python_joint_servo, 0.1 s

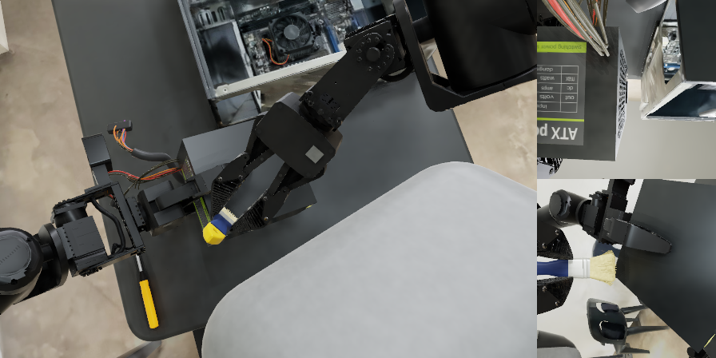R joints 53 -145 -39 -128 115 15 -26, 223 72 326, -38 74 -55, -83 -54 -14, 20. L joints -42 71 -81 -115 129 25 -15, 294 32 184, 15 -95 -29, 1 -29 96, 89. Camera 154 41 883, 18 -5 -98, -29 -96 0
right.servo_j([0.921, -2.526, -0.682, -2.231, 2.011, 0.268, -0.455])
right.gripper.move(0.020)
left.servo_j([-0.733, 1.234, -1.409, -2.014, 2.255, 0.430, -0.255])
left.gripper.move(0.089)

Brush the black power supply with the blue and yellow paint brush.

right.servo_j([0.921, -2.528, -0.684, -2.229, 2.012, 0.268, -0.455])
right.gripper.move(0.000)
left.servo_j([-0.733, 1.232, -1.410, -2.008, 2.259, 0.442, -0.267])
left.gripper.move(0.048)
